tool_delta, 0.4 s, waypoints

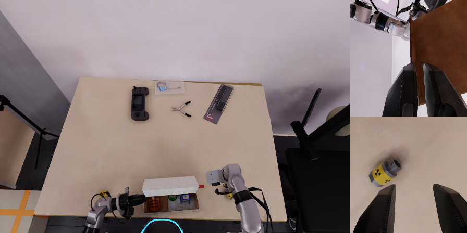R 237 986 219, 3 100 0, -9 0 100, 35. L -110 939 138, 98 -11 16, -9 49 87, 9. Camera 1098, 1 87 48, 100 -2 0

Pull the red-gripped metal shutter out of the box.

R498498504501501501499 L501499483501497497499
